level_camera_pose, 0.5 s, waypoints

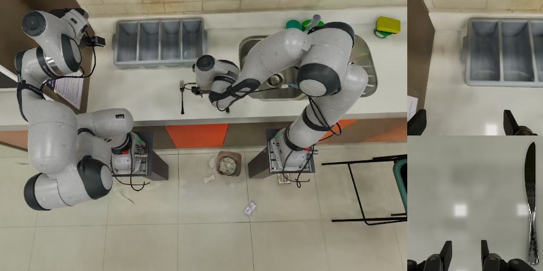R -1 1142 529, 0 100 9, 100 0 1, 38. L -475 860 626, -1 89 45, 100 -1 4, 89. Camera 1241, -1 96 26, 100 1 0
R500786382500600509600500501038 L381715407499589545600499504089

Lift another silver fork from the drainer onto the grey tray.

R544786400500600507600500499038
